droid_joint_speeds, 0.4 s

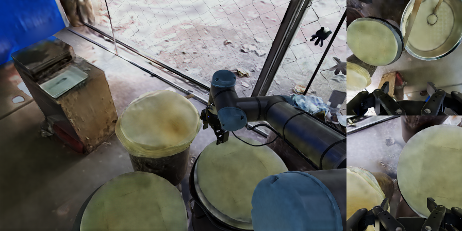R joints 60 -82 108 -116 -90 -116, 507 -387 145, -1 0 -100, -100 8 1, 88. L joints 71 -125 111 -104 -81 -16, 386 294 426, 49 0 -87, 1 100 1, 88. Camera 160 58 895, 54 -38 -75, -58 -82 0

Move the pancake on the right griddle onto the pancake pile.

[0.07, 0.25, -0.01, -0.13, -0.11, -0.41, 0.00, 0.00, 0.00, 0.00, 0.00, 0.00, 0.00, 0.00]
